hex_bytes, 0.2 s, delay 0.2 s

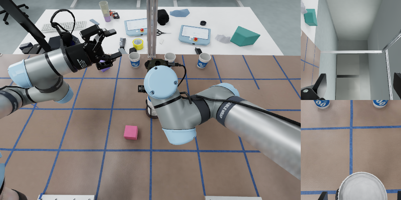R 24 505 337, 1 87 50, 100 0 -2, 87. L -111 306 406, 87 0 50, 0 -100 0, 88. Camera 734, 0 87 49, 100 0 0

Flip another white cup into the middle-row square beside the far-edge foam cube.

8038017FC800800800010800800800800800800000
